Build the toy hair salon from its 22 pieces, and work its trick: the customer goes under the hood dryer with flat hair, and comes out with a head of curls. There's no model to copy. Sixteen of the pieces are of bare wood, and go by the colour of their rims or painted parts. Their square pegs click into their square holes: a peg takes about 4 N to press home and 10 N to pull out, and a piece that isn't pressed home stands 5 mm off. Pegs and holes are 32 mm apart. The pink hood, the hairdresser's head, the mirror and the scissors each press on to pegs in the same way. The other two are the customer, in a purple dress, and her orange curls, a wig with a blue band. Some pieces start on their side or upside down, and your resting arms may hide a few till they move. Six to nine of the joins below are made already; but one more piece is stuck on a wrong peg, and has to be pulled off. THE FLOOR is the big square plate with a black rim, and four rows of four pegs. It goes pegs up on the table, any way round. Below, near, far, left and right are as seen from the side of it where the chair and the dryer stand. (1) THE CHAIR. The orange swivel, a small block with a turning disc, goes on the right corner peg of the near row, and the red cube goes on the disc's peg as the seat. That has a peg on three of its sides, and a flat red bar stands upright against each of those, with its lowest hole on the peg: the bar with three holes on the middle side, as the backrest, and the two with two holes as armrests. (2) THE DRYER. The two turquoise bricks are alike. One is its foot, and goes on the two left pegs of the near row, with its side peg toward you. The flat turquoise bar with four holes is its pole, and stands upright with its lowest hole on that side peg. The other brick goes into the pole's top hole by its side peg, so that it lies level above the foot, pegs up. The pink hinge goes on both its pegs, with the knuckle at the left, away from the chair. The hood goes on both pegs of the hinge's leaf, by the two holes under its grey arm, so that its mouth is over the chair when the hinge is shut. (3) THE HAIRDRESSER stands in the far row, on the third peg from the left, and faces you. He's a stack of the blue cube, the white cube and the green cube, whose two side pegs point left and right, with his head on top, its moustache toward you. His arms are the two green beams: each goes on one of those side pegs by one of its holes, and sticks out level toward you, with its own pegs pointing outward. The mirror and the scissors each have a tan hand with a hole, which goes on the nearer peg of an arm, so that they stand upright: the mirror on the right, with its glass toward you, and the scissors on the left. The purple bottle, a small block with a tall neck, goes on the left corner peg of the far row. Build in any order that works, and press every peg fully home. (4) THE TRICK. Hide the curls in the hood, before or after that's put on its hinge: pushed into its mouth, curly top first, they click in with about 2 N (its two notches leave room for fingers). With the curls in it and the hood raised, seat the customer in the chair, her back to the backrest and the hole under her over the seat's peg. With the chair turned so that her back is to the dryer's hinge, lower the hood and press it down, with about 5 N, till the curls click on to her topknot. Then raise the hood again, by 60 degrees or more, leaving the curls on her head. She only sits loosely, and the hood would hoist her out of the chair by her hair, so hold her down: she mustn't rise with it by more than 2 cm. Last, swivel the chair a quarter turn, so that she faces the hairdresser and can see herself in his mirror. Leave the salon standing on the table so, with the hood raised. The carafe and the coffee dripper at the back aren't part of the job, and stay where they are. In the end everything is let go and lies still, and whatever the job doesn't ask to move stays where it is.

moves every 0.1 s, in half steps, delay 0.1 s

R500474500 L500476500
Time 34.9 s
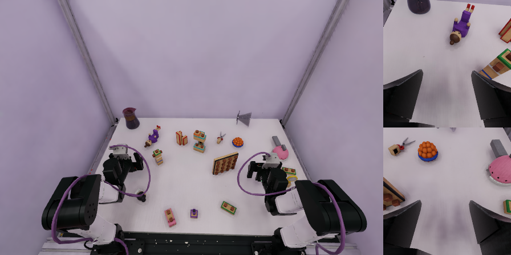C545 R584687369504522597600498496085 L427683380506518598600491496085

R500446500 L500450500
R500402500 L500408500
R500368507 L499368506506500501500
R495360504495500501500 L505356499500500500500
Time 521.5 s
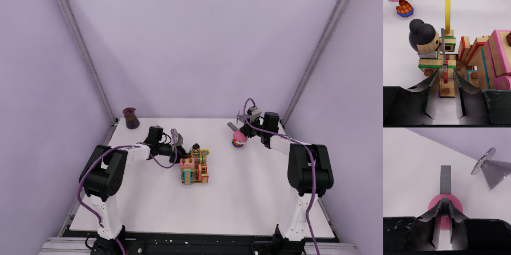C545 R570672419455536582588501548011 L499678373597524500501497400024

R501488505 L490514501494494506490
R501488505 L490514501494494506490
R501488505 L490512501494494506490
R501488505 L490512501494494506490
R501488505 L490514501494494506490
R501492503 L490514501494494506490
L490512501494494506490
L490514501494494506490
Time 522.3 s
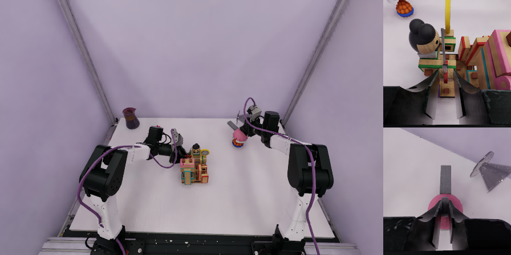C545 R570670420455535582587500548011 L499678373597524500501497400024

L490514501494494506490
R502502501 L490514501494494506490
R501504503503500499490 L490514501494494506490
R501512503 L490514501494494506490
R501522503 L490514501494494506490
R502538501 L490512501494494506490
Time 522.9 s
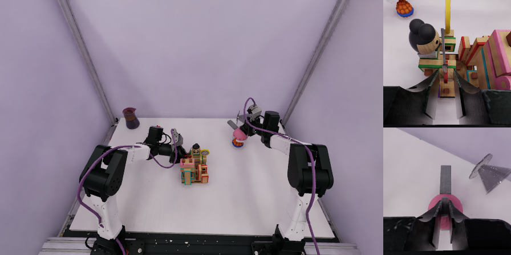C545 R570669420455533583587499549011 L499678373597524500501497400024

R502550497 L490512501494494506490
R500558493 L490514501494494506490
R500562488 L490514501494494506490
R500562488 L490512501494494506490
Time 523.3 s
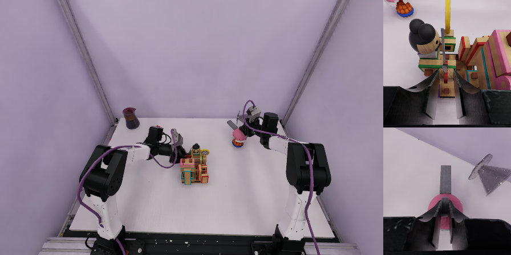C545 R570673422455532583587498549011 L499678373597524500501497400024

R500560488 L490512501494494506490
R501556487 L490512501494494506490
R501558487493502500491 L490514501494494506490
R502554485491502499491 L490514501494494506490
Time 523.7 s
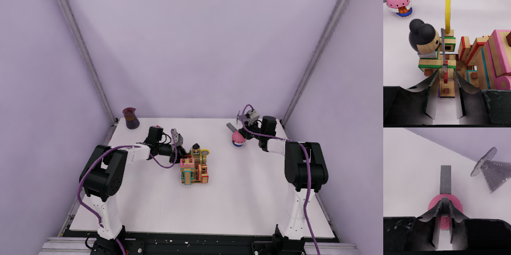C545 R570678422454532583587498549011 L499678373597524500501497400024

R502552485491502499490 L490512501494494506490
R503566474484502500491 L490514501494494506490
R503576467477502500490 L490514501494494506490
R503582463472504500491 L490514501494494506490
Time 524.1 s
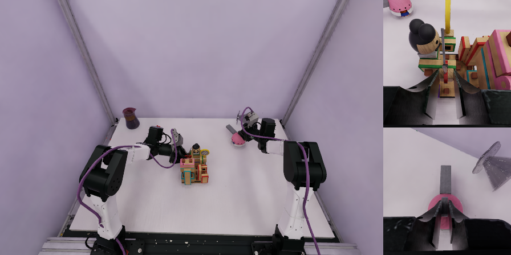C545 R570682421454533583587498549011 L499678373597524500501497400024

R504582461472504500491 L490514501494494506490
R504580461472504500491 L490514501494494506490
R504588456469504501490 L490512501494494506490
R504590456468504500491 L490512501494494506490
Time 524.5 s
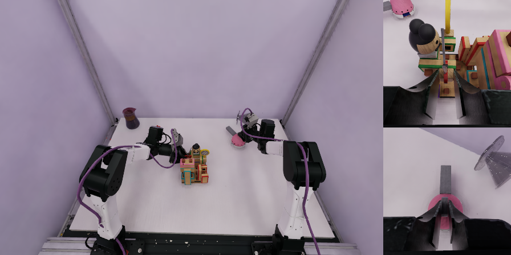C545 R570684421454534582587499549011 L499678373597524500501497400024

R505590455468504500491 L490514501494494506490
R506584457468504500490 L490514501494494506490
R505590455466504499490 L490514501494494506490
R505596452463506500490 L490512501494494506490
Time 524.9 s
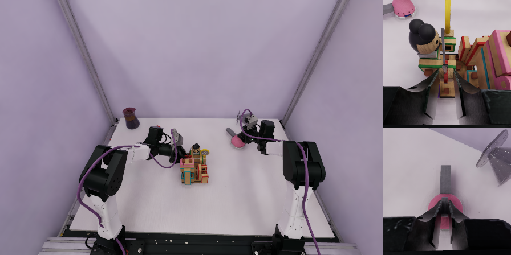C545 R570685420454535582587500549011 L499678373597524500501497400024

R506598450463506500490 L490512501494494506490
R506598450463506500490 L490512501494494506490
R506598450463506500490 L490514501494494506490
R506598450463506500490 L490514501494494506490
R506598450463506500490 L490512501494494506490
R506596450463504500490 L490512501494494506490
R506596450463504500490 L490514501494494506490
R506596450463504500490 L490512501495494504490
R506596450463506500490 L490512501494494506490
R507568465472504500490 L490512501494494506490
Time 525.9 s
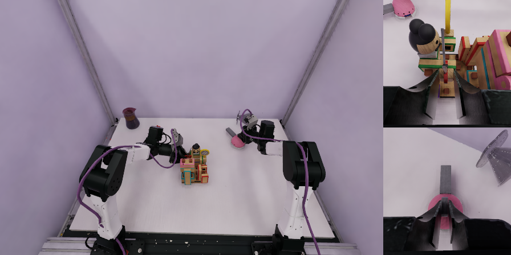C545 R570685420454535582587500549011 L499678373597524500501497400024

R506542478484504500490 L490512501494494506490
R506530482488502500490 L490512501494494506490
R506502494498502499490 L490512501494494506490
R505476507508502498490 L490512501494494506490
R506464513513502498490 L490512501494494506490
R505454512512502500490 L490512501494494506490
R506442510510500499490 L490512501494494506490
R501416503508498498490 L490512501494494506490
R498390499508496498490 L490512501494494506490
R483374477506488497490 L497498501500498500490
R471364458507478495490 L506484501505502496490
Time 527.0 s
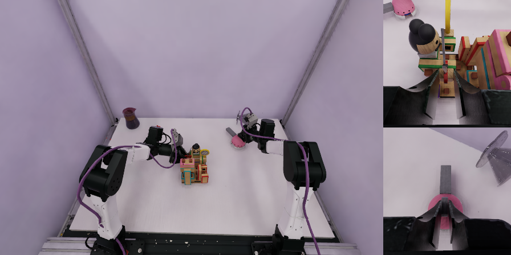C545 R570682420454537581587500550011 L499678373597524500501497400024

R458374444506470494490 L511472502508506493490
R450388434503466495490 L511474502508504493514
R444402429499462495490 L510474503508504493511
R443408423498462496490 L508474502508504493511
